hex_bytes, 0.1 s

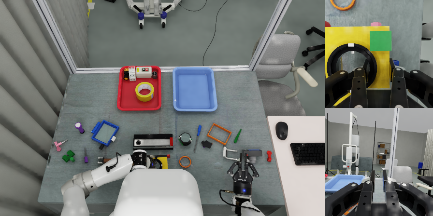R 358 1064 362, 11 -24 97, 99 -8 -13, 17. L -32 1194 314, 31 95 -3, 3 -4 -100, 34. Camera 1292, 0 87 49, 100 0 0

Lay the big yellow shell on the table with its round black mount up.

78D91A7F271E71E8F7CF880382E8287DA7EB80EFFF
